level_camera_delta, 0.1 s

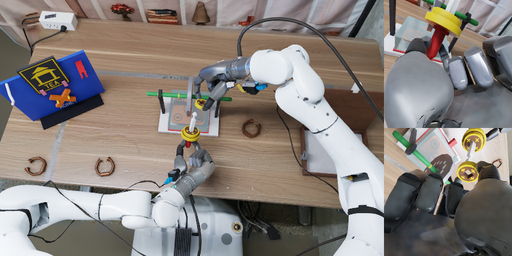R 33 758 400, -18 90 -40, 28 -34 -90, 34, tips -62 -142 232, -61 -189 232, -28 -136 138, -7 -141 132, 7 -153 121. L -12 913 339, -20 -7 98, 94 28 21, 15, tips -61 155 218, -62 181 219, -32 148 126, -15 158 120, 5 161 111. Camera 1036, 0 92 39, 100 0 0

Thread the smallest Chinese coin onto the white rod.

R484507508500494491466 L500500500500500500485t500500500
